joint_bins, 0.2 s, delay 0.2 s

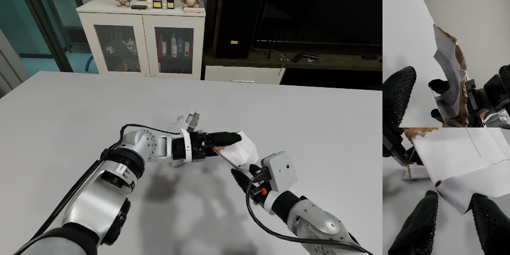R joints 11 -14 2 -37 10 47 23, 302 -87 97, 82 48 -29, 50 -87 -3, 30. L joints -49 12 -18 50 -56 55 -55, 341 -56 140, 16 -99 3, -42 -4 91, 77. Camera 68 32 451, 72 0 -70, 4 -100 3

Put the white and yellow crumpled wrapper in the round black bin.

128 128 128 128 128 128 128 90 128 128 128 128 128 128 128 242
